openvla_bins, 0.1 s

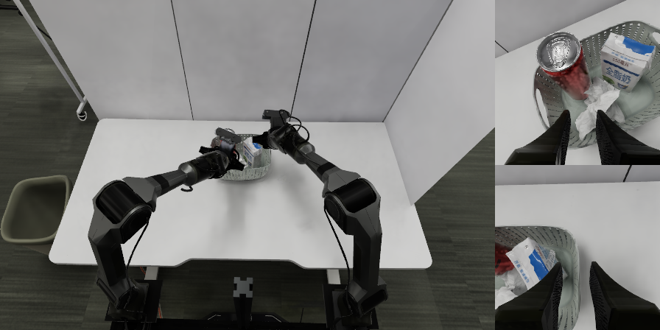R 81 -83 1025, -9 -5 99, 100 1 9, 25. L -71 -29 992, 8 -12 99, 91 40 -3, 24. Camera 959, 1 -55 -84

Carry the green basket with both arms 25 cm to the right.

128 128 128 129 128 127 62 122 125 131 131 128 115 61
